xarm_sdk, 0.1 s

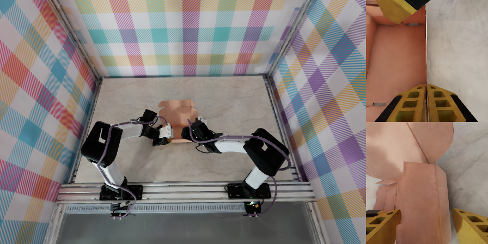R 295 -34 54, 59 41 -70, 1 -87 -49, 66. L 264 81 32, -1 -68 -73, -100 0 2, 1. Camera -162 0 963, 50 0 -86, -1 -100 -1
right.set_servo_cartesian([294.6, -33.6, 53.8, -144.8, -31.0, -19.0])
right.set_gripper_position(604)
left.set_servo_cartesian([264.0, 80.5, 32.1, 178.8, -42.9, -89.2])
left.set_gripper_position(12)

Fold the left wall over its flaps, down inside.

right.set_servo_cartesian([300.1, -31.3, 46.2, -157.7, -36.6, -13.7])
right.set_gripper_position(524)
left.set_servo_cartesian([265.9, 80.1, 32.3, 178.8, -40.5, -88.6])
left.set_gripper_position(0)
